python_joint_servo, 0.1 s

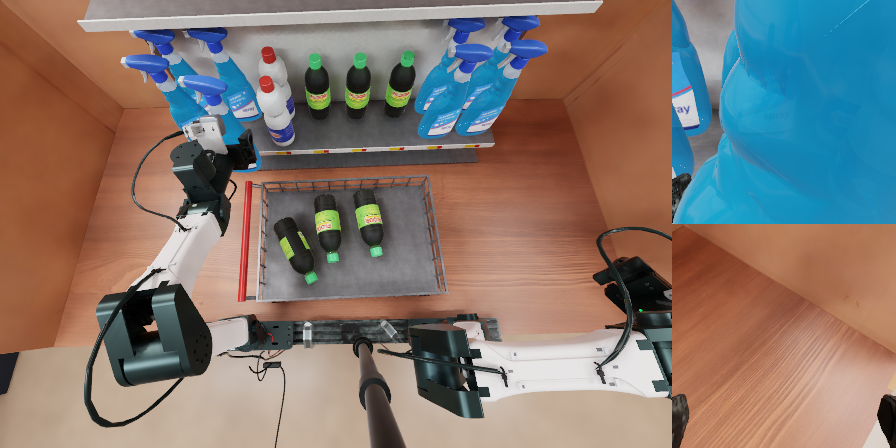R joints -86 53 63 -52 -28 -22, 98 -503 314, 51 -63 -58, -78 -63 -1, 93. L joints 7 88 50 23 10 -2, 472 282 240, 96 -6 -26, -3 -99 10, 85. Camera 64 27 792, 30 1 -95, -2 -100 -1
right.servo_j([-1.501, 0.921, 1.108, -0.905, -0.491, -0.378])
right.gripper.move(0.093)
left.servo_j([0.126, 1.529, 0.865, 0.396, 0.180, -0.043])
left.gripper.move(0.085)

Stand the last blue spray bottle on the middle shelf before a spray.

left.servo_j([0.141, 1.587, 0.937, 0.453, 0.199, -0.084])
left.gripper.move(0.045)
